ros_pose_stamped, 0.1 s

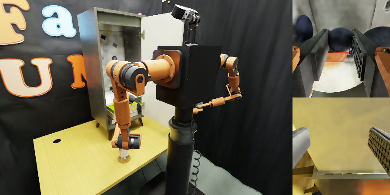R 290 -174 202, 44 90 0, 0 0 100, 65. L 638 91 424, 93 -35 -7, 7 -3 100, 25. Camera -426 632 739, 72 -60 -34, -64 -77 0
right_pose: {position: {x: 0.2903, y: -0.1736, z: 0.2017}, orientation: {x: 0.161, y: 0.688, z: 0.690, w: 0.159}}
right_gripper: {position: 0.0648}
left_pose: {position: {x: 0.6384, y: 0.0909, z: 0.4236}, orientation: {x: 0.604, y: 0.415, z: 0.388, w: 0.559}}
left_gripper: {position: 0.0249}

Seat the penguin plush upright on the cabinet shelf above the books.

right_pose: {position: {x: 0.2904, y: -0.1736, z: 0.2020}, orientation: {x: 0.161, y: 0.687, z: 0.690, w: 0.159}}
right_gripper: {position: 0.0664}
left_pose: {position: {x: 0.6381, y: 0.0907, z: 0.4209}, orientation: {x: 0.605, y: 0.416, z: 0.385, w: 0.560}}
left_gripper: {position: 0.0000}
